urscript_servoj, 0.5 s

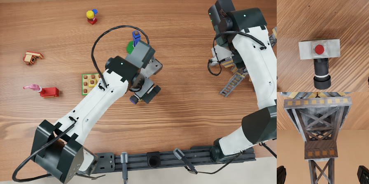R joints 9 98 97 -88 47 -87, 318 -332 247, 12 -70 -70, 99 10 7, 82. L joints -38 90 72 -55 6 11, 262 26 147, 18 -24 -96, -75 -66 2, 94. Camera -4 50 883, 31 -1 -95, -7 -100 -1
servoj([0.1551, 1.7048, 1.6908, -1.5388, 0.8213, -1.5124]) # right
rq_move(34) # right
servoj([-0.6605, 1.5737, 1.2599, -0.9595, 0.1106, 0.1850]) # left
rq_move(2) # left

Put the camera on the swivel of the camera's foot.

servoj([0.1551, 1.7051, 1.6914, -1.5391, 0.8225, -1.5124]) # right
servoj([-0.6766, 1.6240, 1.2100, -0.8902, 0.0574, 0.0972]) # left
rq_move(1) # left
